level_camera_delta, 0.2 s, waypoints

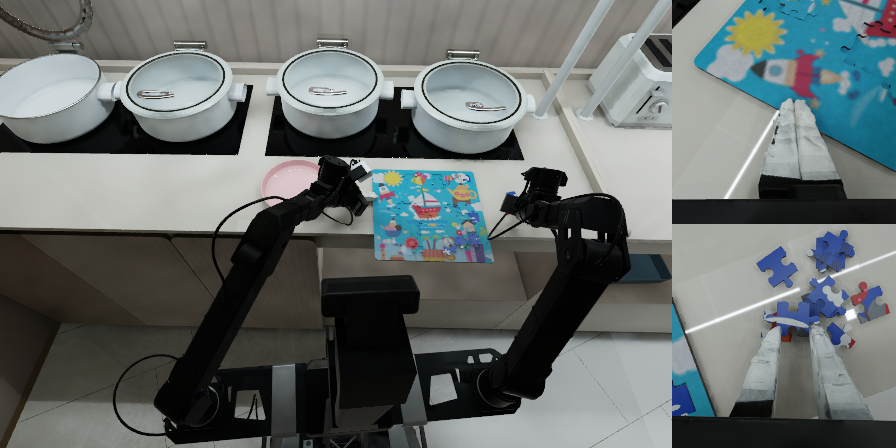R 494 780 561, 26 75 61, 92 0 -40, 24. L 109 794 610, 76 50 41, 46 1 -89, 0. Camera 809, 0 84 55, 100 0 0

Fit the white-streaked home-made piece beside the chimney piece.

R500498501502501500494 L500500500500500500500
